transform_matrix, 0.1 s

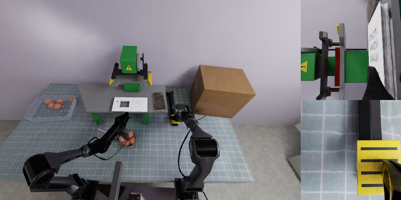R 416 -288 85, 47 1 -88, 1 -100 0, 0. L 343 58 224, 85 -52 1, 1 0 -100, 33. Camera -69 -65 893, 63 -2 -78, 0 -100 3
right matrix: 0.883 0.015 0.469 0.416 0.014 -1.000 0.006 -0.288 0.470 0.001 -0.883 0.085; gripper: 0.000
left matrix: -0.522 0.007 0.853 0.343 -0.853 0.000 -0.522 0.058 -0.004 -1.000 0.005 0.224; gripper: 0.033

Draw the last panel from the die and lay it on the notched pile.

right matrix: 0.883 0.016 0.469 0.416 0.014 -1.000 0.006 -0.288 0.469 0.001 -0.883 0.085
left matrix: -0.520 0.010 0.854 0.338 -0.854 0.001 -0.520 0.059 -0.006 -1.000 0.008 0.224; gripper: 0.034
